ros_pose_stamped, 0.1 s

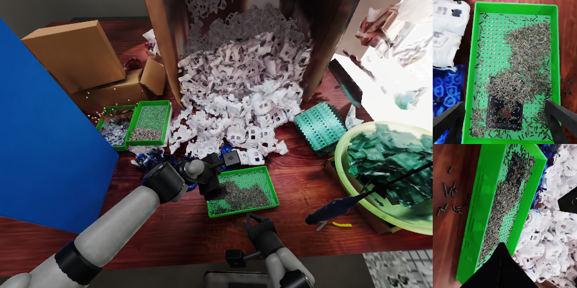R 362 60 81, 75 31 -58, 46 37 80, 0. L 462 141 111, 15 -55 -82, -97 -25 -1, 81. Camera 247 144 629, 56 4 -82, 3 -100 -2
right_pose: {position: {x: 0.3623, y: 0.0598, z: 0.0810}, orientation: {x: 0.431, y: 0.777, z: 0.359, w: 0.286}}
right_gripper: {position: 0.0000}
left_pose: {position: {x: 0.4623, y: 0.1409, z: 0.1106}, orientation: {x: 0.755, y: -0.584, z: 0.238, w: 0.180}}
left_gripper: {position: 0.0807}

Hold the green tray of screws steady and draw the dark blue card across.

finished: true
